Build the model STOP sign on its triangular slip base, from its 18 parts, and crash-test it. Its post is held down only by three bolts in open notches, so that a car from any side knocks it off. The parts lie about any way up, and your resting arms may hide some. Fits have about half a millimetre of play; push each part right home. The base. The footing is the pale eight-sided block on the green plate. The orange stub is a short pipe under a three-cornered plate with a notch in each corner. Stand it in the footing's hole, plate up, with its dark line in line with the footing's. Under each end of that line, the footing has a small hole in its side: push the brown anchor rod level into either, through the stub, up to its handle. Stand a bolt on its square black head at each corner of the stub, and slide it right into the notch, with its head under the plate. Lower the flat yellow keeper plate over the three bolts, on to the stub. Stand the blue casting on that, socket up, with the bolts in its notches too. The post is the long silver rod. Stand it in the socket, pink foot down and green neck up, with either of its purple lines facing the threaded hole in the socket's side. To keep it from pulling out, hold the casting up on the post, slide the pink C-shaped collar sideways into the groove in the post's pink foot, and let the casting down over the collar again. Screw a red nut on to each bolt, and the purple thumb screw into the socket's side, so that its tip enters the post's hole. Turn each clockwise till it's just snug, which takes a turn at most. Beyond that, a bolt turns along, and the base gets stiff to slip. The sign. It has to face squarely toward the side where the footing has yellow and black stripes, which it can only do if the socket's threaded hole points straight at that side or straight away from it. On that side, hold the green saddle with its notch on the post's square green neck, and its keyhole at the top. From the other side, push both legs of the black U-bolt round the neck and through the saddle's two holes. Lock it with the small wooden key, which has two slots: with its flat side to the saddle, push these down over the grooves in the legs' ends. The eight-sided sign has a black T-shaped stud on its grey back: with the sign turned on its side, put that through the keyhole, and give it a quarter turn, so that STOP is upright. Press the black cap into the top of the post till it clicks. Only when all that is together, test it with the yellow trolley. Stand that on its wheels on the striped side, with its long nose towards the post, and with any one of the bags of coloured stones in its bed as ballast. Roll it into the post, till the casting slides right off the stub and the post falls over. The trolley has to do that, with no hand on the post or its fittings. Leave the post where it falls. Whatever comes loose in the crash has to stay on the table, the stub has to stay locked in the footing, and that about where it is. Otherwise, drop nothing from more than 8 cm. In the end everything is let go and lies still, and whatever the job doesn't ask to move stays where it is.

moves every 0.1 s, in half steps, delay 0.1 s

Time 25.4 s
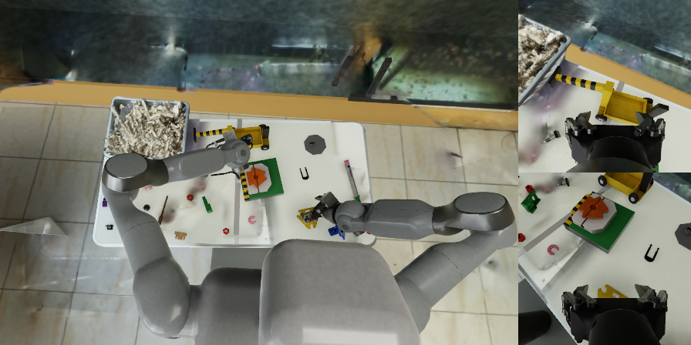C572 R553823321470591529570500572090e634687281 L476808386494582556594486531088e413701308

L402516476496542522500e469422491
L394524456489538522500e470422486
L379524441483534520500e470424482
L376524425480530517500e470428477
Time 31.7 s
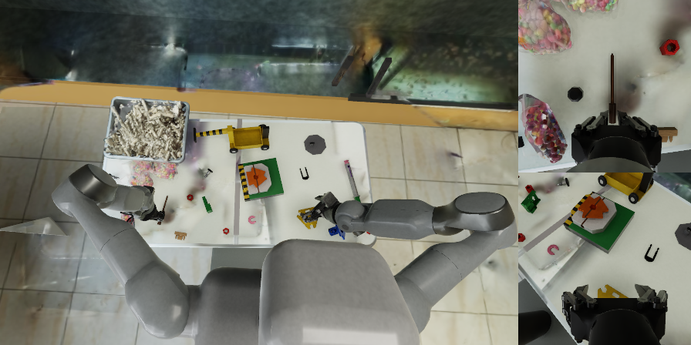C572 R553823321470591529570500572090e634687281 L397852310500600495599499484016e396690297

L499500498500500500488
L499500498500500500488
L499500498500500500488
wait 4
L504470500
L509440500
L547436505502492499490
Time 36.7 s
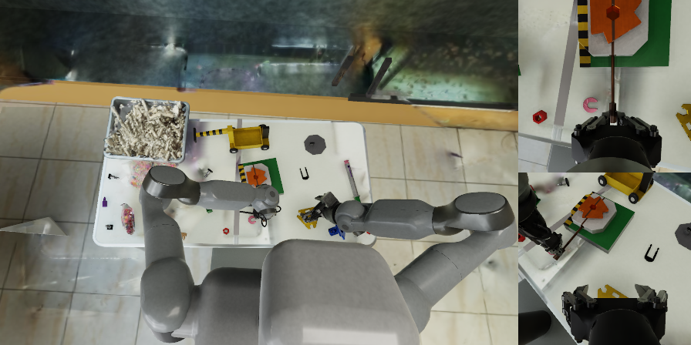C572 R553823321470591529570500572090e634687281 L508844313501600500598500521013e431724308

L497500520e486522482
L498500521e485526479
L498502519
L498500517
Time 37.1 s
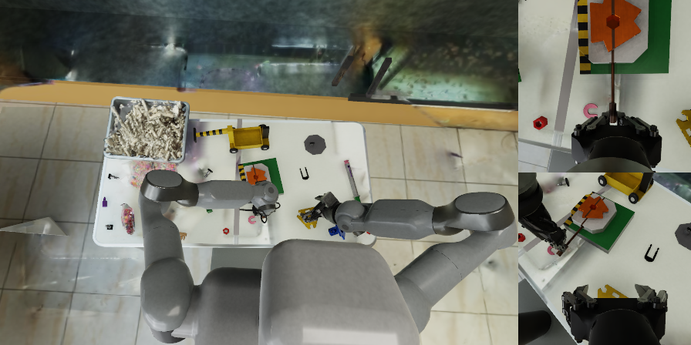C572 R553823321470591529570500572090e634687281 L508844317500600500598500521013e430726306

L497500520
L495498521e493512490
L496498522e492516488
L497500520
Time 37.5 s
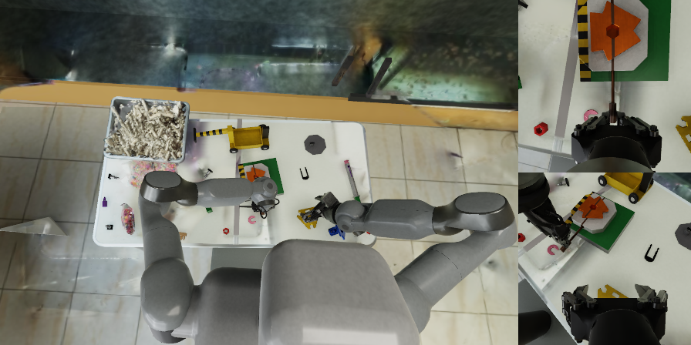C572 R553823321470591529570500572090e634687281 L507843321500600500598500521013e429727305

L497500520
L497500520
L498500521
L498500521e498510492
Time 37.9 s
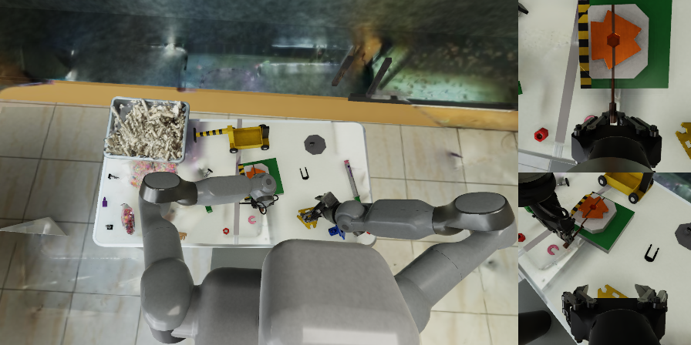C572 R553823321470591529570500572090e634687281 L506844324501600500598500521013e429728305

L497500520e497512490
L496500518
L497500520
L497500520
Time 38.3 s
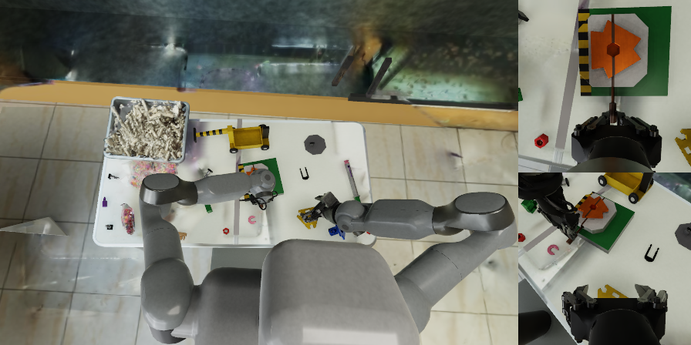C572 R553823321470591529570500572090e634687281 L505844328501600500598500521013e429729304

L498500521
L496498522
L496498522e500508496
L497498520e499510494
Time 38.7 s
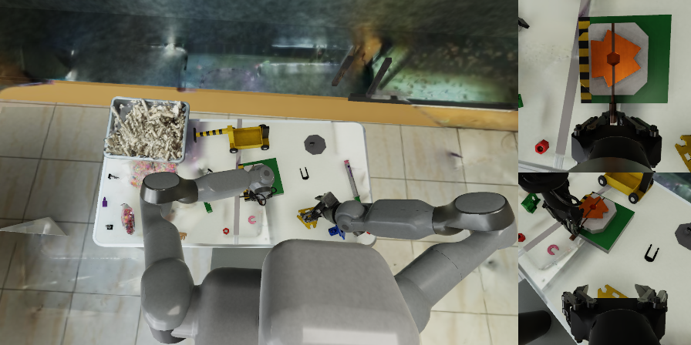C572 R553823321470591529570500572090e634687281 L504844332501600500598500521013e429729304

L498500517
L498500514
L498500514
L497498515
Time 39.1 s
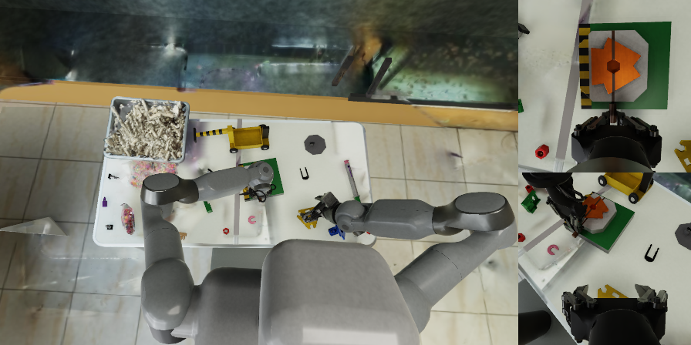C572 R553823321470591529570500572090e634687281 L504844334501600499598500522013e430730304

L497498515
L498498510
L500500509
L500498509
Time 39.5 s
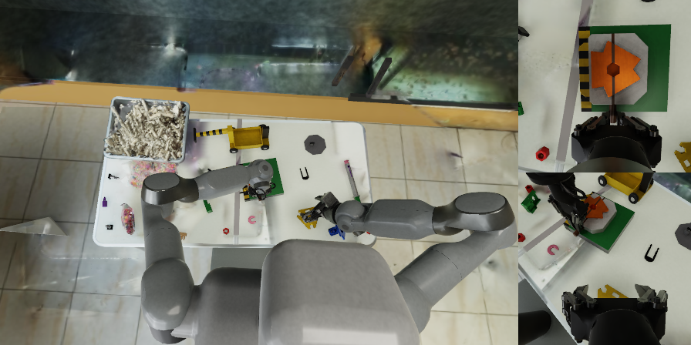C572 R553823321470591529570500572090e634687281 L504844335501600499598499521013e430730304

L497498508e497506495
L497498508e497506495
L497498508
L497498508
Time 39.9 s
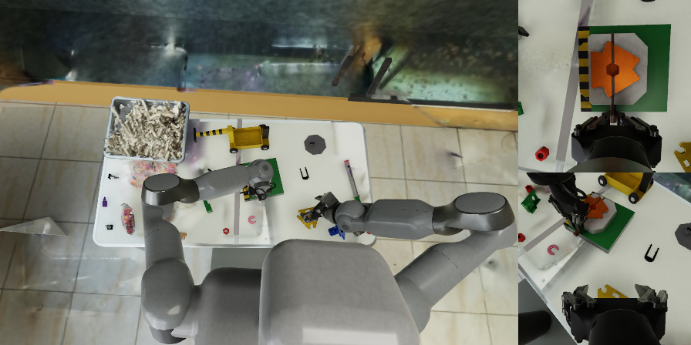C572 R553823321470591529570500572090e634687281 L504844336501600499598499521013e430730303

L497498508
L497498508503498501518
L497498508503498501518
L498498505502500499515
L502502495
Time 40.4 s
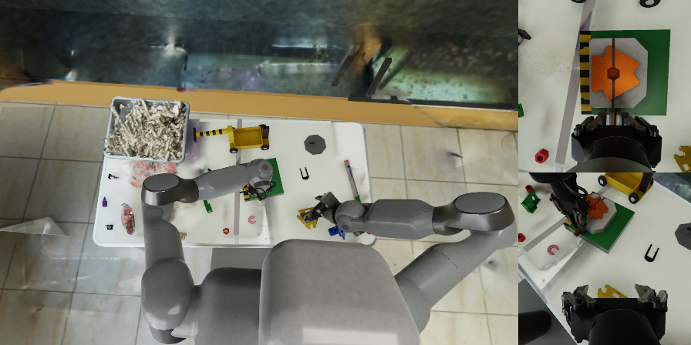C572 R553823321470591529570500572090e634687281 L503843337501600501598499522027e430730303

L502502495
L503500496
L503500496
L504474478
L505448461
L483436464502504499500
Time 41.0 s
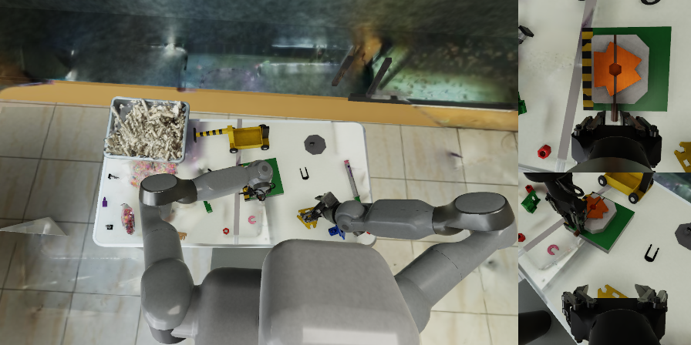C572 R553823321470591529570500572090e634687281 L503841334500600500597500522029e427729303

L458436470504504500500
L425442476507504501500
L414444477507508501500
L402454476507508501500e408438466
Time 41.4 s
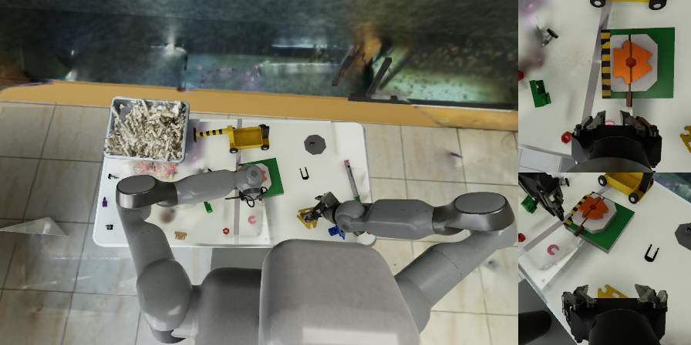C572 R553823321470591529570500572090e634687281 L492829329500600503598499520029e413723299

L404460475506506499500e412434460
L397472475504506500500
L395480475504506500500
L392488475
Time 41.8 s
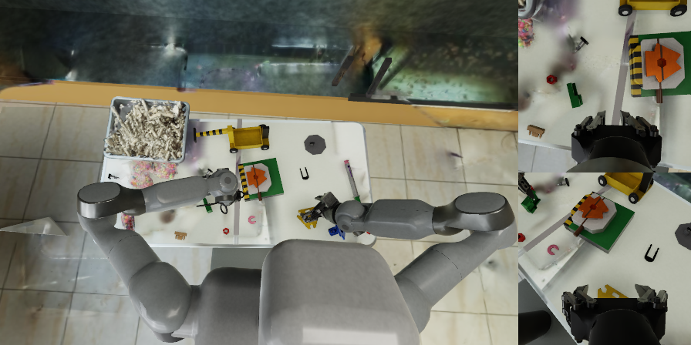C572 R553823321470591529570500572090e634687281 L471822324500600508599499516029e395711289

L391492473503502501500
L391494475504502500500
L391494473503504501500
L391494475503502501500e453448425
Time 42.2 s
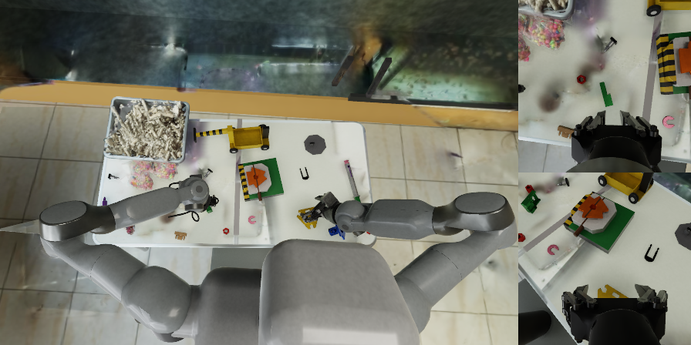C572 R553823321470591529570500572090e634687281 L449821319500599510599498513029e382703274

L391494477503502501500e461448425
L386496476503502501500
L389496476503502501500
L386500476504502503500
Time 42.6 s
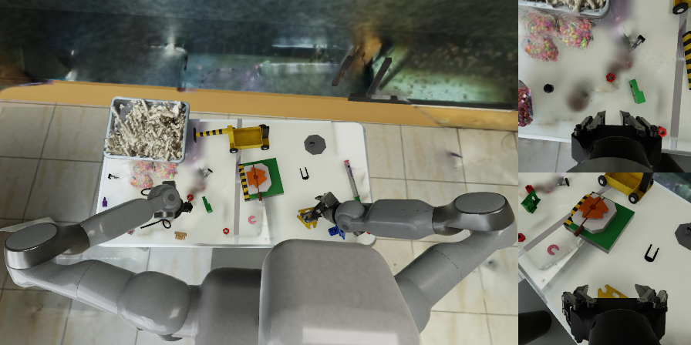C572 R553823321470591529570500572090e634687281 L427820315501599513599498510029e374693258

L385502478
L383504475503500501500
L383504477503500501500
L382506473503500501500
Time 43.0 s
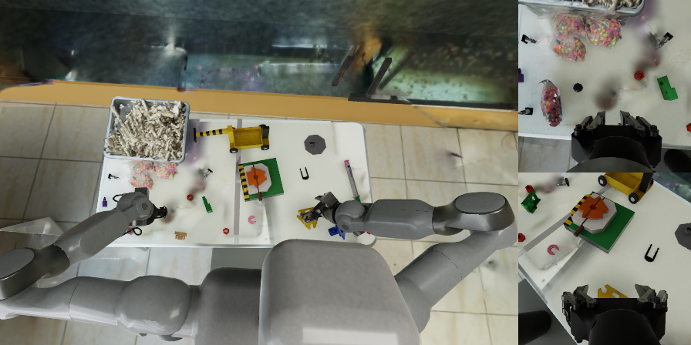C572 R553823321470591529570500572090e634687281 L405820310501599516600498508029e370688243

L382506476504500503500
L380506472502500504500
L381506474502502504500
L381514474504502503500
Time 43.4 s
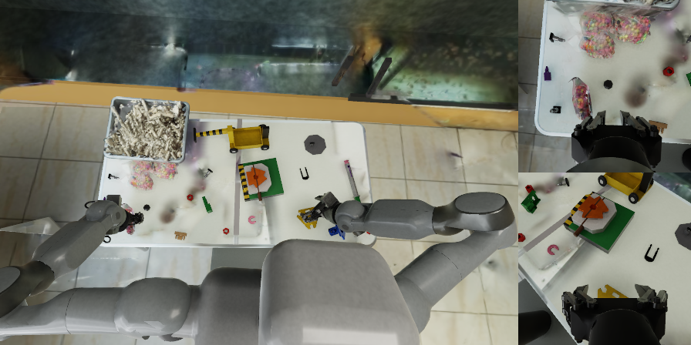C572 R553823321470591529570500572090e634687281 L383821306501598518600498506029e370684233

L382522473504500503500
L383534470504502503500
L385540474505504502500
L389548472504504503500
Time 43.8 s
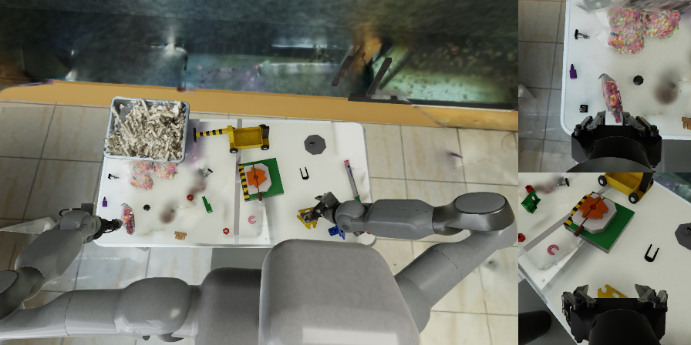C572 R553823321470591529570500572090e634687281 L361826302502597523600498502029e370683233

L391552473505504504500
L425552485
L456550493
L484536504
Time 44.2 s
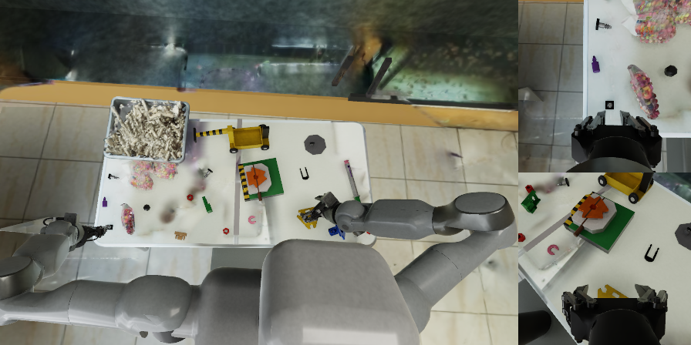C572 R553823321470591529570500572090e634687281 L345836299501597526600499500029e370687241

L488524499
L489510497
L495504498
hold
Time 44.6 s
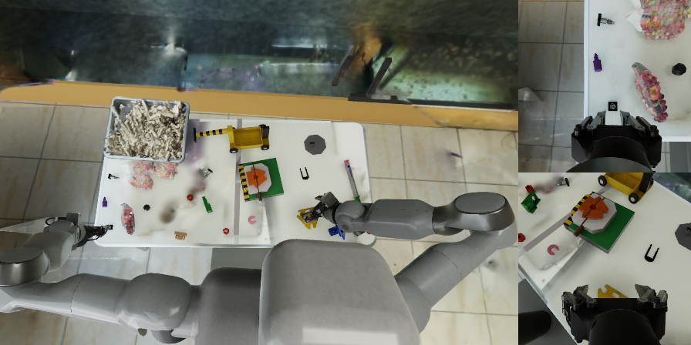C572 R553823321470591529570500572090e634687281 L344840299501597525600499500029e371691246

hold
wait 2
L501514506
L503524510
L503524510
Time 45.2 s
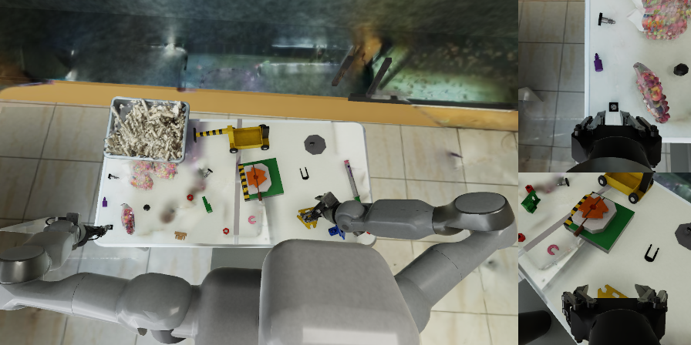C572 R553823321470591529570500572090e634687281 L344841300501597525600499500029e371692248

L497516504501502502500
L496512502
L496514502
L497514504
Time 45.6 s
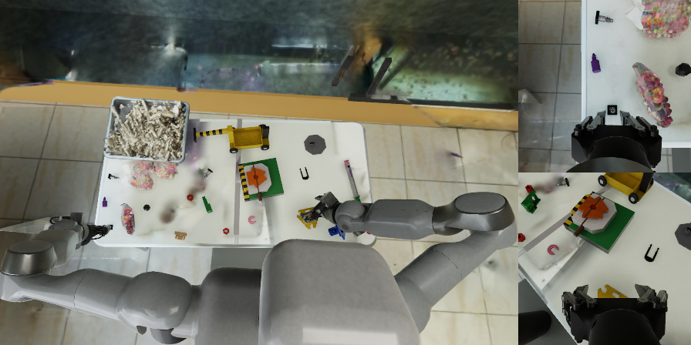C572 R553823321470591529570500572090e634687281 L344845301501597526600500499029e372695251

L497512504
L498512501
L499512503
L498506501500500500471
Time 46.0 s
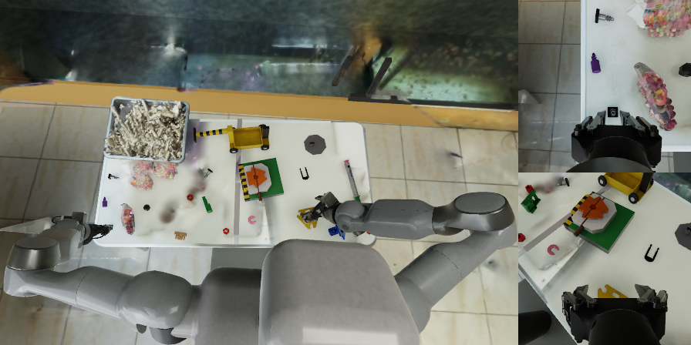C572 R553823321470591529570500572090e634687281 L344847302500597526600500499029e373697254

L498502501500500500471
L497500499500500500481
L500500500500500500489
L500500500500500500489
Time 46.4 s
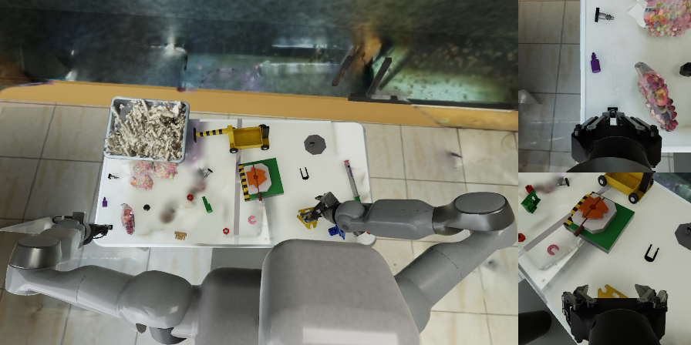C572 R553823321470591529570500572090e634687281 L344848302501597526600500499012e373697253

L500500500500500500489
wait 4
L503466501
L505432502
L530414514502500499490
L563414526504504498490
L588414536504508495490
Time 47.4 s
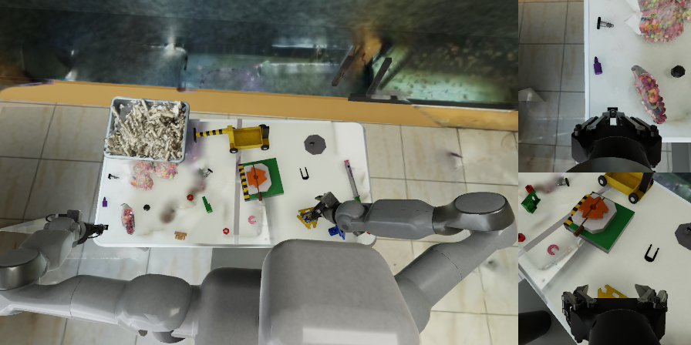C572 R553823321470591529570500572090e634687281 L346836301499597524600501499012e371689243

L590412535503508496490
L595420536504508498490
L598428537504508498490
L605442534503508496490
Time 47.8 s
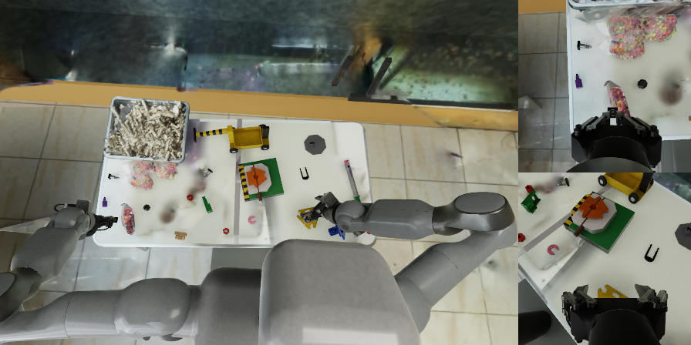C572 R553823321470591529570500572090e634687281 L362820306501597524600501494012e370683230

L607452537504506498490
L615466535502506499490
L619474535502506499490
L622478536501508497490
